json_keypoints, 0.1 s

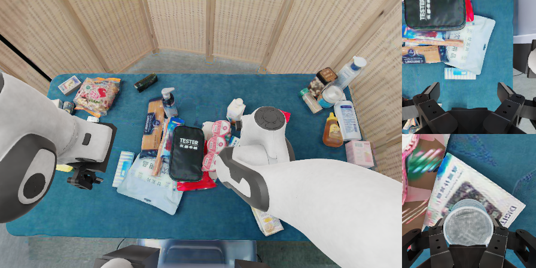R 456 -142 66, -1 -1 -100, 18 -98 1, 55. L 333 252 310, 1 -2 -100, -100 0 -1, 85. Camera 230 -16 840, 36 6 -93, 12 -99 -1
{"right": {"points": [457.8, -140.7, 186.3, 449.7, -105.0, 66.0, 463.2, -178.5, 66.5]}, "left": {"points": [331.5, 253.7, 430.4, 280.3, 251.7, 309.9, 385.3, 252.1, 311.0]}}

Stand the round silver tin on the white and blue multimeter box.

{"right": {"points": [462.0, -143.6, 178.5, 458.8, -127.1, 58.4, 465.1, -161.2, 58.6]}}
